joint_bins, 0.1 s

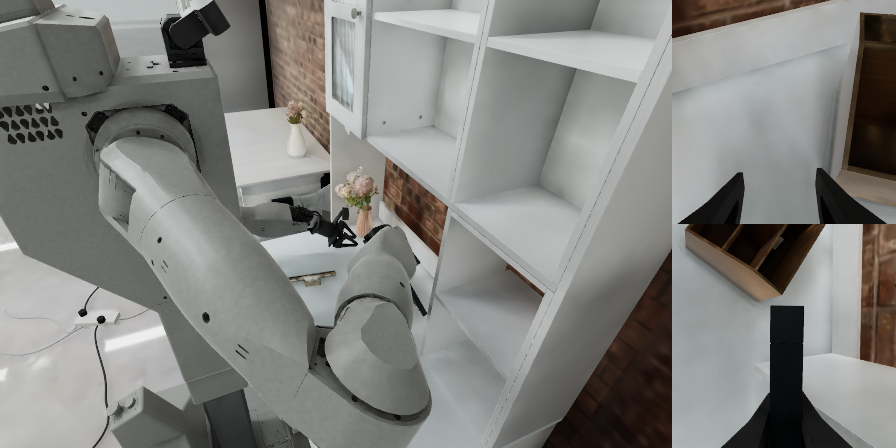R joints -71 -70 99 123 -19 -36 20, 491 -177 296, 45 35 -83, 88 -3 47, 14. L joints -13 17 -6 -98 5 21 13, 548 220 114, 83 -28 -48, -34 -94 -6, 44. Camera 76 -779 940, 31 77 -56, 93 -37 0

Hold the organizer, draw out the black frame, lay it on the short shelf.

140 118 124 133 140 136 115 0 125 124 132 130 128 119 121 240
